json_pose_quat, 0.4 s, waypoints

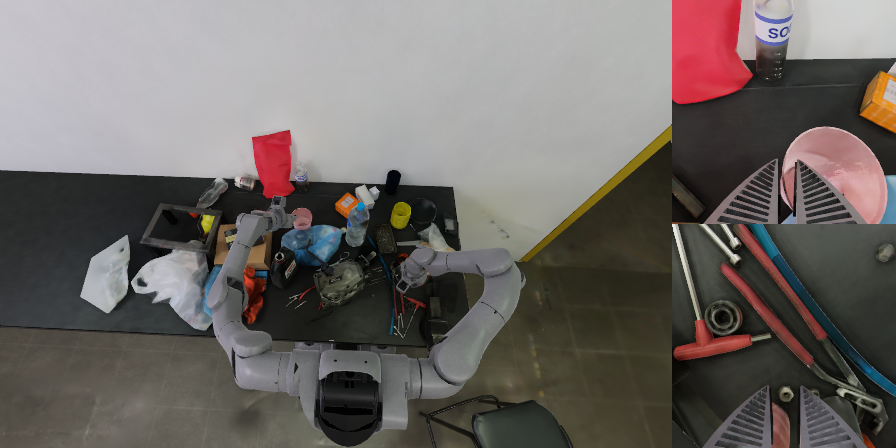R 447 -264 32, 11 -8 -99, 59 81 0, 26. L 706 258 114, 54 -21 -81, -18 -97 13, 14. Camera -97 23 1524, 48 2 -88, 4 -100 0
{"right": {"position": [0.447, -0.264, 0.032], "rotation": [0.064, 0.311, 0.948, -0.022], "gripper": 0.026}, "left": {"position": [0.706, 0.258, 0.114], "rotation": [0.092, 0.949, -0.069, 0.293], "gripper": 0.014}}

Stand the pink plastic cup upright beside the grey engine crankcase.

{"right": {"rotation": [0.063, 0.312, 0.948, -0.022]}, "left": {"position": [0.708, 0.261, 0.114], "rotation": [0.091, 0.948, -0.070, 0.297], "gripper": 0.000}}
